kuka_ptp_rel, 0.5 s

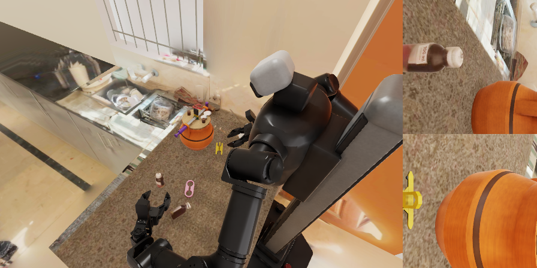R joints 43 -29 9 -152 -8 45 8, 282 -105 80, 65 45 -62, 57 -82 0, 55. L joints 28 56 4 -81 41 -24 -56, 354 356 69, 53 -78 -34, -83 -56 0, 75. Camera -93 565 987, 43 -50 -75, -76 -65 0

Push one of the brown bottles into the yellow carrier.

R: GRIP(55.2)
L: PTP_REL {A1 -6.75, A2 -4.88, A3 -1.23, A4 7.81, A5 -0.28, A6 -2.69, A7 -6.19}
L: GRIP(74.9)
